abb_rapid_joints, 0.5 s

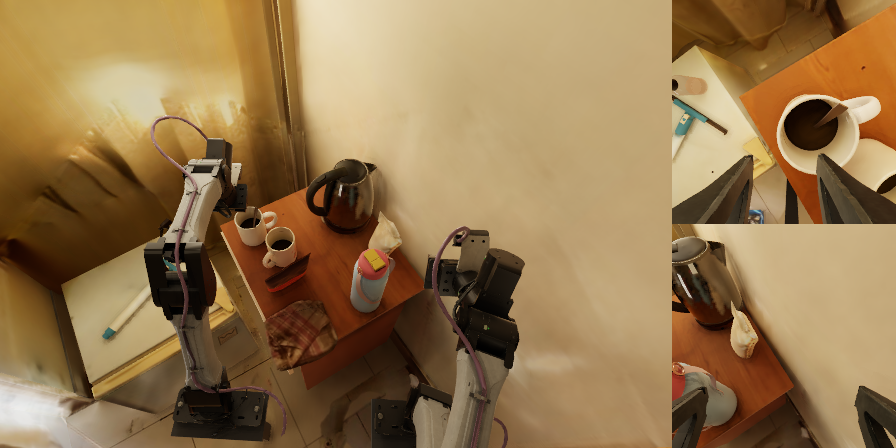R joints -18 50 59 -45 -17 -10, 273 -267 309, 82 3 -57, 2 -100 -2, 90. L joints 4 120 109 -60 -2 0, 480 268 167, 33 6 -94, 8 -100 -4, 39. Camera -96 -27 1000, 54 1 -84, 5 -100 2
T_ROB_R: MoveAbsJ [-18.1,49.8,58.5,-45.3,-16.6,-10.4], vmax, fine, tool0;
T_ROB_R: g_MoveTo 89.6;
T_ROB_L: MoveAbsJ [3.8,119.8,109.2,-60.5,-2.1,0.2], vmax, fine, tool0;
T_ROB_L: g_MoveTo 39.5;

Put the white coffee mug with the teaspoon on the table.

T_ROB_L: MoveAbsJ [3.6,117.3,108.9,-62.8,-3.2,-0.3], vmax, fine, tool0;
T_ROB_L: g_MoveTo 40.4;
